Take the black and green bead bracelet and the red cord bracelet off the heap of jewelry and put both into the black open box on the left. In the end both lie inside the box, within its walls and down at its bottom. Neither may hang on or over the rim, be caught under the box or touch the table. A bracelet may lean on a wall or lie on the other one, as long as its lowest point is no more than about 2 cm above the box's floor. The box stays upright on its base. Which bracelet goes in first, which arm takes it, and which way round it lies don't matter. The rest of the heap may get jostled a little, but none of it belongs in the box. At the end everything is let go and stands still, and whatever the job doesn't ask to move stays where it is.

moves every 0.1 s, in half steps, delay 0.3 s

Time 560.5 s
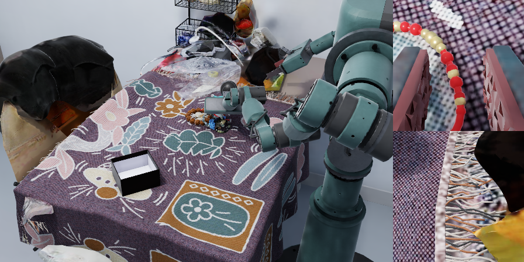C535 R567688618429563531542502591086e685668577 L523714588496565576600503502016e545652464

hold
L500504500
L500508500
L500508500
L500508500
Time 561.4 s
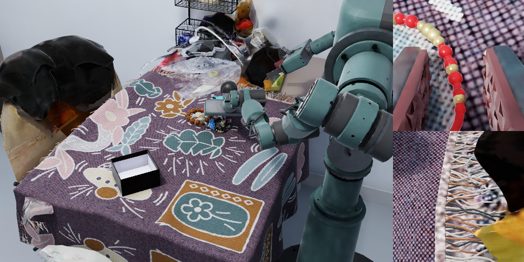C535 R567688618429563531542502591086e685668577 L523715589496565576600503502016e544650464

L500500500
hold
hold
L500500500500500500484
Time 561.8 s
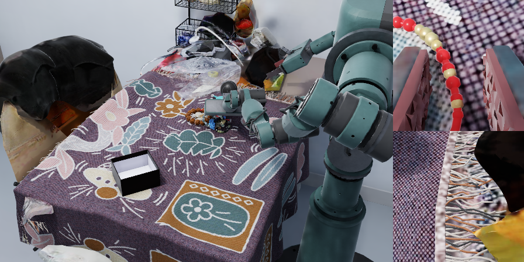C535 R567688618429563531542502591086e685668577 L523715589497564576600502502016e544650465

L500500500500500500484
hold
hold
hold
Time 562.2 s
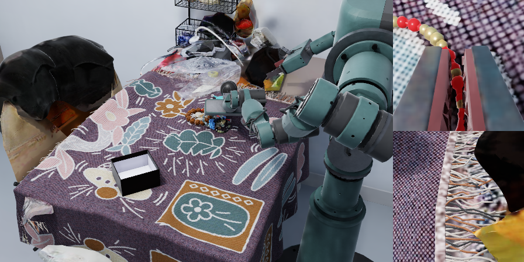C535 R567688618429563531542502591086e685668577 L523715589497564576600502502003e544650465

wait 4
L499482498
L498464497
L489440484
L482424471
L460446443492500499498
L442472416483500500498
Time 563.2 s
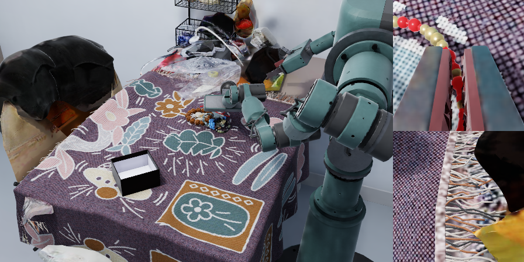C535 R567688618429563531542502591086e685668577 L522709588496564576600503503002e545652463

L433480408483500500498
L432486406483500500498
L429488406483500500498
L430486407484500499498
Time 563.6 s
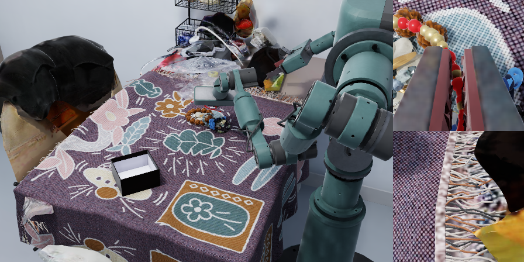C535 R567688618429563531542502591086e685668577 L513698575497570571600502502002e541659455

L431486404484498499498
L432486406483500500498
L430486407483500500498
L430486407484500499498
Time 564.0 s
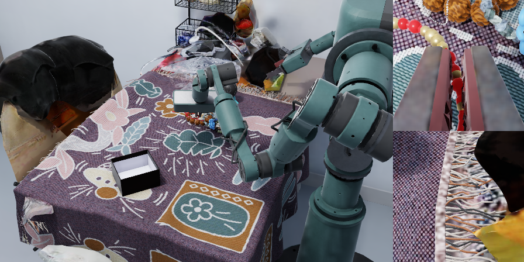C535 R567688618429563531542502591086e685668577 L498695554497579562600502502002e532662448

L429486406484500499498
L430484407483500500498
L430490407486500500498
L430496407488500501498
